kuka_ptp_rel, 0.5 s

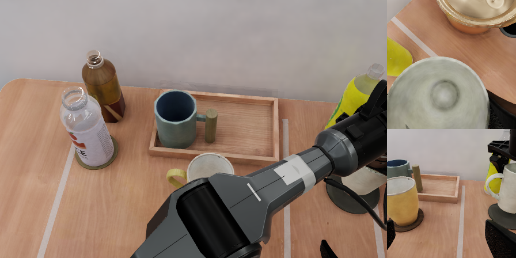R joints 3 4 0 11 21 -13, 175 -123 131, 93 14 -34, 15 -99 1, 100. L joints -54 130 -123 4 63 -7, 357 -273 115, 29 -30 -91, -72 -70 0, 79. Camera 2 -6 703, 54 8 -84, 14 -99 0

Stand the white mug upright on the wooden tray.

L: PTP_REL {A1 0.46, A2 -0.28, A3 0.33, A4 -0.20, A5 -0.13, A6 0.46}
L: GRIP(37.6)
